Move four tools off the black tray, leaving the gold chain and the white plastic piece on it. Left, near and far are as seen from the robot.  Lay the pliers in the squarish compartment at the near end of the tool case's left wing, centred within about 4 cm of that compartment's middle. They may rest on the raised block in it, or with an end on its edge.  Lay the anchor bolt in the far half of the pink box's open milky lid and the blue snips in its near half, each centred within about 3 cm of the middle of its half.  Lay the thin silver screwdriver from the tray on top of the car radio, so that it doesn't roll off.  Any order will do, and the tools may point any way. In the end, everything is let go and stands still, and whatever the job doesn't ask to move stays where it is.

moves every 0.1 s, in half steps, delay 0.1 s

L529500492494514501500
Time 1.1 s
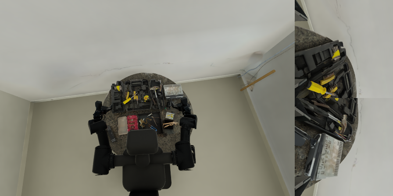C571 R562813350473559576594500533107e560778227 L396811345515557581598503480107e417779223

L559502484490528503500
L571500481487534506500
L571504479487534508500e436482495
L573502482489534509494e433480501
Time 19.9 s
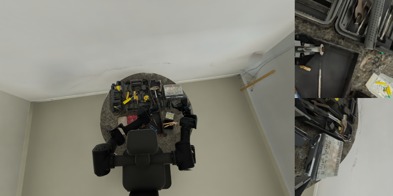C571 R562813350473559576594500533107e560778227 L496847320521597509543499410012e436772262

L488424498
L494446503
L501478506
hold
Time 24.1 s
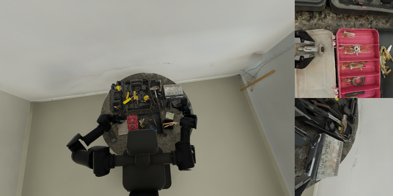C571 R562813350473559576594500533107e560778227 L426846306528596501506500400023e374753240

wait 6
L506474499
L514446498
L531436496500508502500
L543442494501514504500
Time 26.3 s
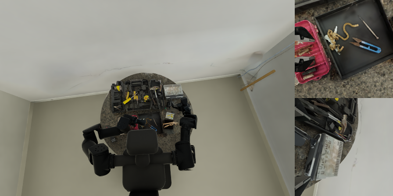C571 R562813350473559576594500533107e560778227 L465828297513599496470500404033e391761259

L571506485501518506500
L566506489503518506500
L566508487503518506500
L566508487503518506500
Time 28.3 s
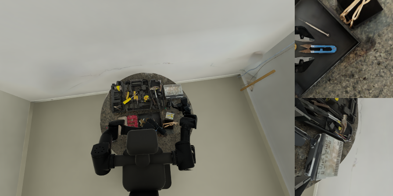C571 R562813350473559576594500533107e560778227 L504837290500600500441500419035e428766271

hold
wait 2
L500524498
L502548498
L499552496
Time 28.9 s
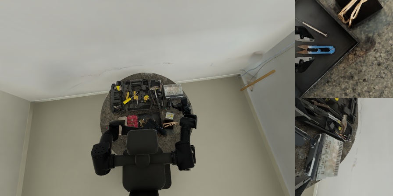C571 R562813350473559576594500533107e560778227 L504840290500600500440500420035e429767270

L498542498
L500528500
L500518500
L500508498
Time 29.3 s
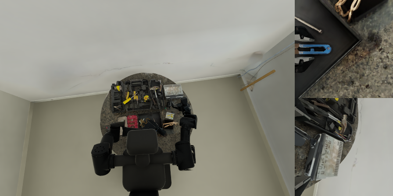C571 R562813350473559576594500533107e560778227 L504848290500600500440499420035e431769268

L500504498
L500502500500500500465
L500500500500500500465
L500500500500500500477
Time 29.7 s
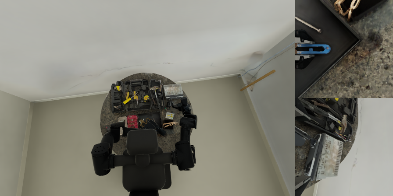C571 R562813350473559576594500533107e560778227 L504849289500600500440499420020e431769267

L500500500500500500484
L500500500500500500484
L500500500500500500484
L500488500
L500476500
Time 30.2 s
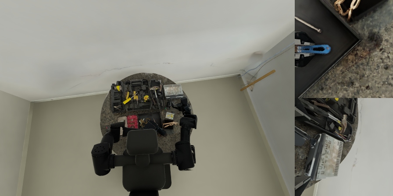C571 R562813350473559576594500533107e560778227 L504849289499600499441499420017e431769267

L502446502e487494508
L499424506e483488518
L501448506
L501480508
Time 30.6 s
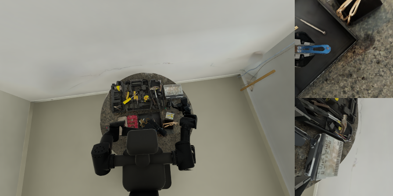C571 R562813350473559576594500533107e560778227 L504839289499600499440499420017e429768269

L497498504
L497498504
L497498504
L499498504
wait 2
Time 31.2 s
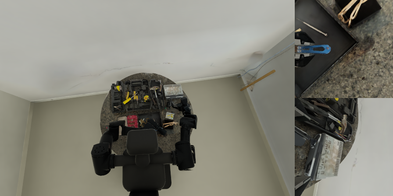C571 R562813350473559576594500533107e560778227 L504837289500600499441499420017e428767270

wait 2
L474488499500502498490
L450478497498506498490
L434476499498506498490
L436478499498506498490
L436482499498506498490
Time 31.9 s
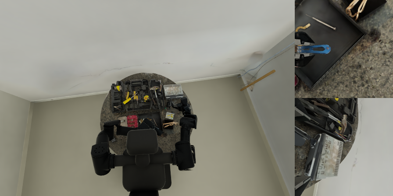C571 R562813350473559576594500533107e560778227 L495834289501600499438500422017e418765270

L436482499498506498490
L433484501498506498490
L433486501
L431490501500504498490e430468493
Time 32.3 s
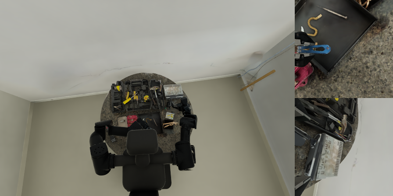C571 R562813350473559576594500533107e560778227 L482831288502600497434499425017e403761269

L434490499498506498490e431466489
L429492501498508500490
L431494501500506498490
L431496501500504498490
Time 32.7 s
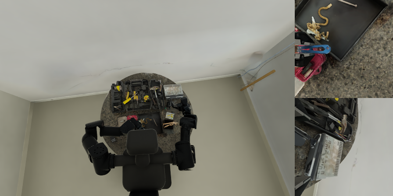C571 R562813350473559576594500533107e560778227 L468829288503600496430499428017e390755266

L432498499498504498490
L431500501498506498490
L429504501500506500490
L431508501500504500490
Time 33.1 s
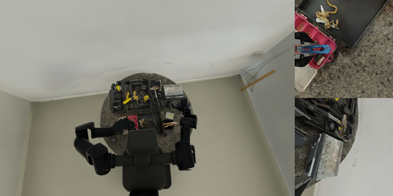C571 R562813350473559576594500533107e560778227 L455829287504600495427500431017e378748260

L434512499498504500490
L433520501498506500490
L433526503498506500490
L457518502
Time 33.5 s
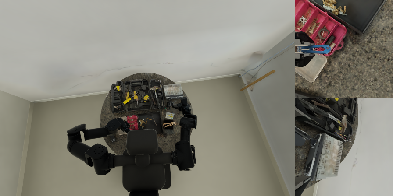C571 R562813350473559576594500533107e560778227 L442832287505600493424500435017e371741255

L467524502
L472530498500502498490
L464532495
L478520495
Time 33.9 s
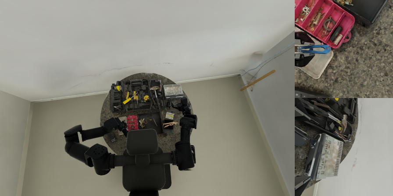C571 R562813350473559576594500533107e560778227 L436837287506600494423500436017e368739253

L488520496
L495524495
L495524493
L497520496
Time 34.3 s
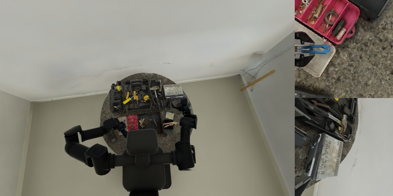C571 R562813350473559576594500533107e560778227 L433841287505600494423500436017e368739253

L496518497
L497518496
L497518496
L499516496
